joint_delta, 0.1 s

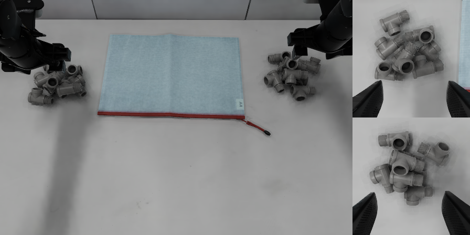R joints 5 124 -107 -3 65 2, 493 -282 130, 26 1 -96, 2 -100 0, 64. L joints -5 109 -87 2 55 -7, 443 272 133, 27 0 -96, 2 -100 0, 64. Camera 38 -5 703, 46 1 -89, 2 -100 0

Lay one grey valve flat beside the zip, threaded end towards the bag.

R498508493494500527509 L501509490500503529472
